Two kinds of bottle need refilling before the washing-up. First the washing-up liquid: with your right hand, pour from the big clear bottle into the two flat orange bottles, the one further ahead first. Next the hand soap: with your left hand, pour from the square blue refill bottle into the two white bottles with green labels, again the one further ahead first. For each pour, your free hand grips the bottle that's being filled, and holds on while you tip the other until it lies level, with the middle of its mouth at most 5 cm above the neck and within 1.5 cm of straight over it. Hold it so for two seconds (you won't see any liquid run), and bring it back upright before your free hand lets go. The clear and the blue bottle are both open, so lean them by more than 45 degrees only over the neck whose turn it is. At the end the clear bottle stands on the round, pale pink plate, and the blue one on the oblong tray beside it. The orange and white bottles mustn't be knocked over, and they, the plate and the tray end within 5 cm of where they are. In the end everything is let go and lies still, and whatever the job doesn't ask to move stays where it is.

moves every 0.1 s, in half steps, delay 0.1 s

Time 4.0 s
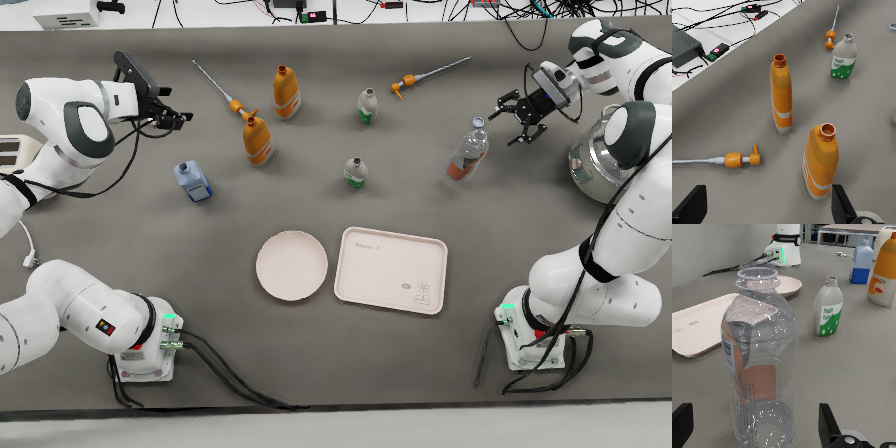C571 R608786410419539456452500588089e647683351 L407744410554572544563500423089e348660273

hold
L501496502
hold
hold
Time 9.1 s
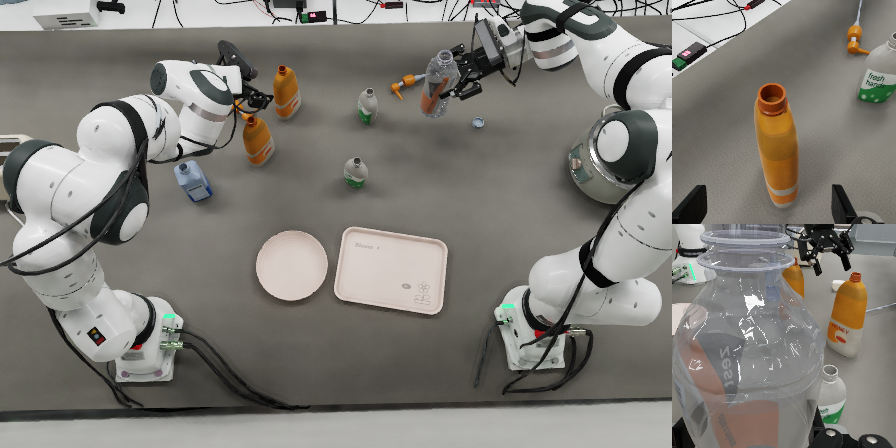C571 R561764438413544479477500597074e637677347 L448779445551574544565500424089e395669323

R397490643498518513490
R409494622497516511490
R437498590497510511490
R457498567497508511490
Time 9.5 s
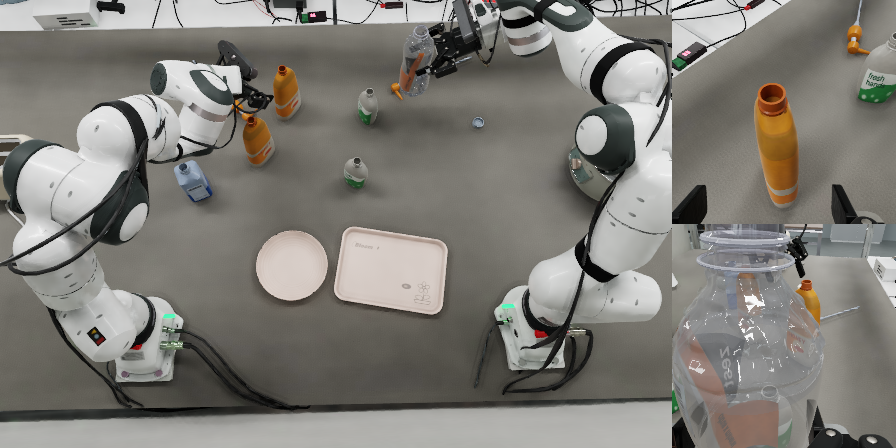C571 R548763454411544486485500599074e633685355 L448779445551574544565500424089e395669323

R474498549497506511490
R483498539499504511490
R485498532499504511490
R485498530499504511490
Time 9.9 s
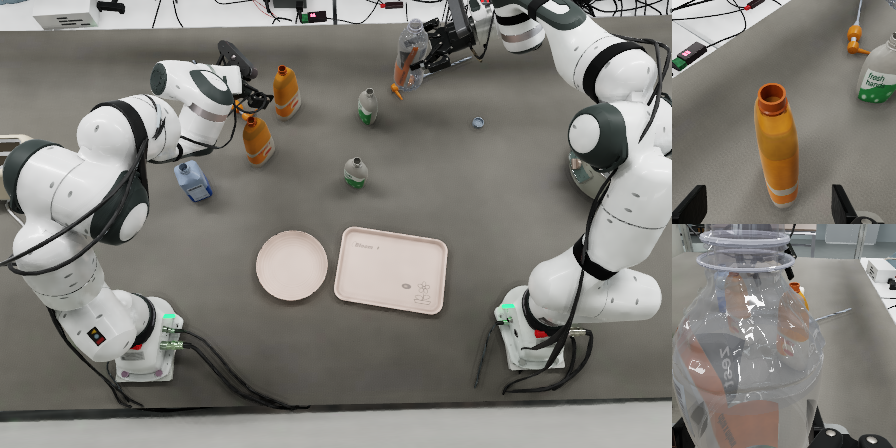C571 R546763458411543488486500599074e632688357 L448779445551574544565500424089e395669323

R484498528499504509490
R484498528499504509490
R487500525499502509490
R490500520500502506490
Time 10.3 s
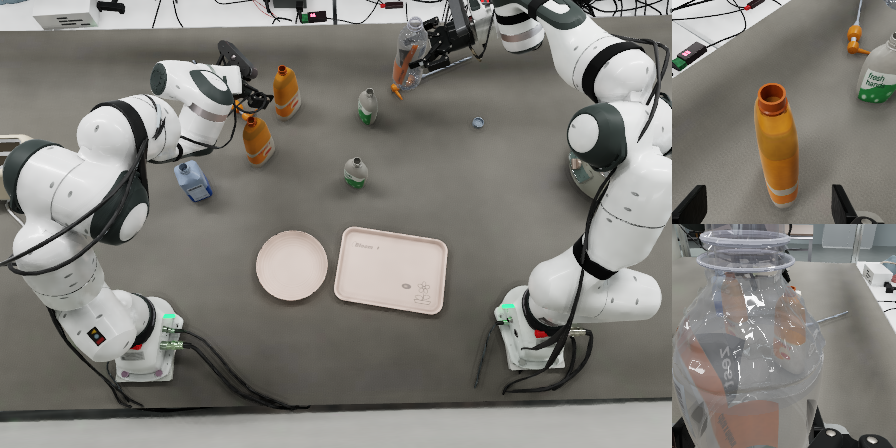C571 R545763459410542488487501599074e632689358 L448779445551574544565500424089e395669323

R494498515
R498496507
R502494499
R503492495
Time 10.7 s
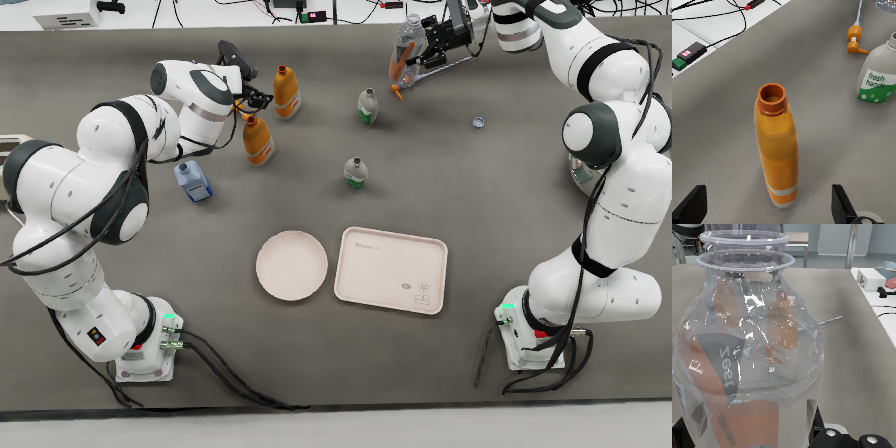C571 R543763462408539489489500599074e631692360 L448779445551574544565500424089e395669323

R504494492
R504498492
R504498492
R504498492
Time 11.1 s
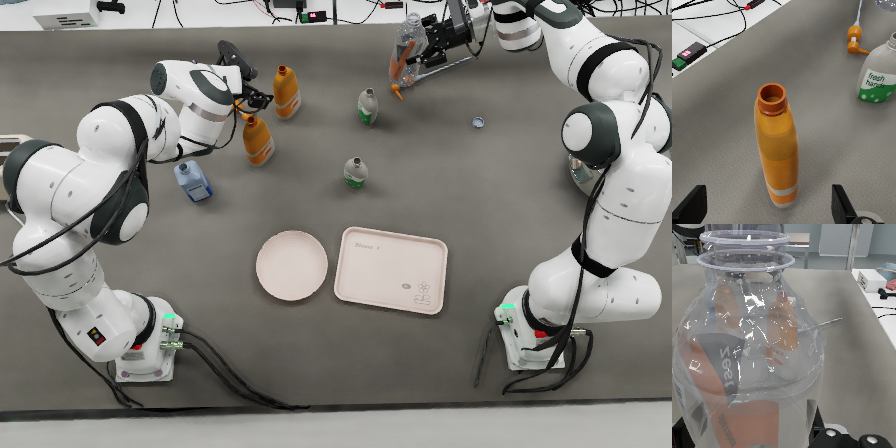C571 R543763462408539489488500599074e631692360 L448779445551574544565500424089e395669323

R502498493
R502498493
R502498493
R502500493
R502502493
R502502493
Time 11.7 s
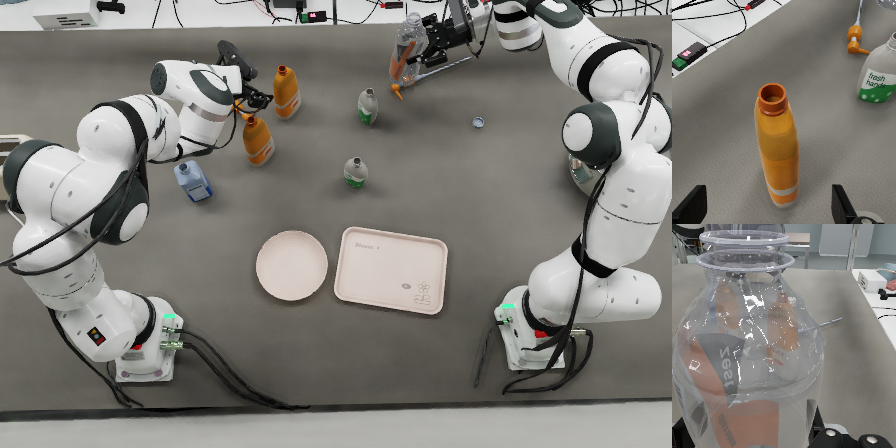C571 R544762462408539489488500599073e631692360 L448779445551574544565500424089e395669323

R501502496
hold
hold
hold
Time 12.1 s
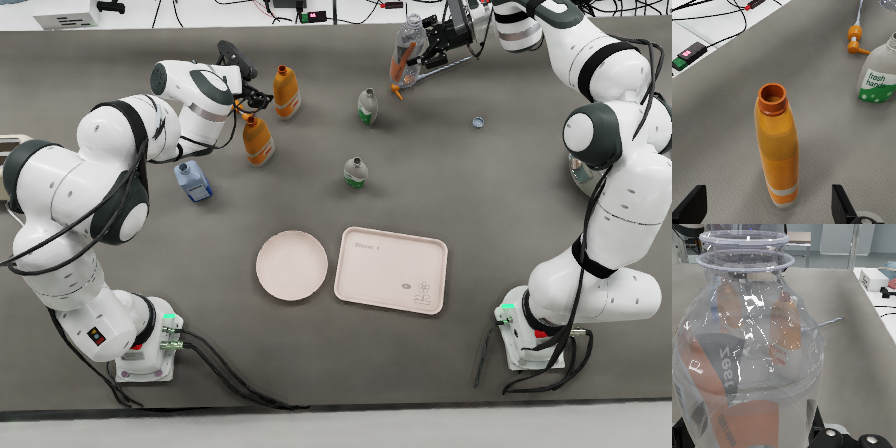C571 R544762461409539489488501599073e631691359 L448779445551574544565500424089e395669323

R501502504
R501502504
R501502504 L503504503
L508510506
L520528517503500497500
L532546527504500494500
L547562541506500494500
L558570555506498492500
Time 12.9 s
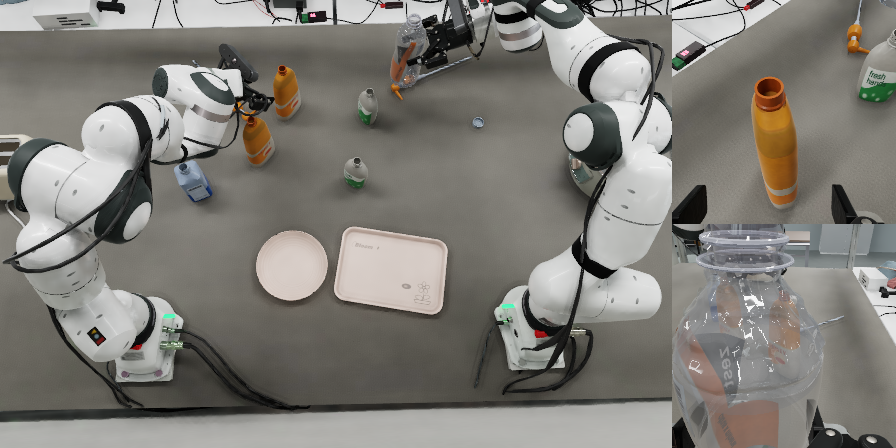C571 R544763461409539489488501599073e631691359 L449782445552573544565500424089e397671325

L560568561506498492500
L558564563506498492500
R497500503 L550552557506500492500
R497500503 L545540553506500492500
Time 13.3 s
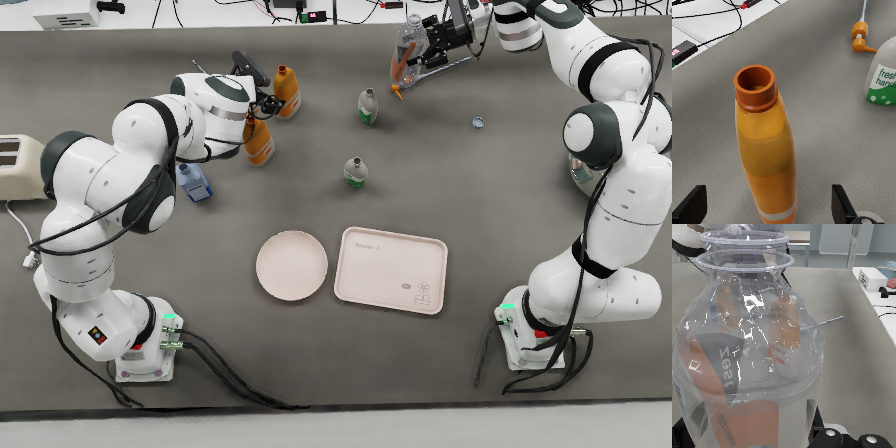C571 R544763461409539489488500599073e631691359 L456792450553571546565501424089e403678331

R480500517500502500490 L535524543504500492500
R462500531500504500490 L528512535504500492500
R422500557500510500490 L523502526502500493500
R387502579501514502490 L519498519502500493500
